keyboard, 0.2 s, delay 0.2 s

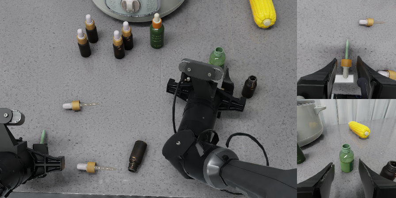R 112 642 444, 29 28 91, 95 0 -31, 42. L -219 641 275, 2 81 58, 100 -2 -2, 33. Camera 690, -2 86 51, 100 2 0

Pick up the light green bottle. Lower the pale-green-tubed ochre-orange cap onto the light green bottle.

R> d1
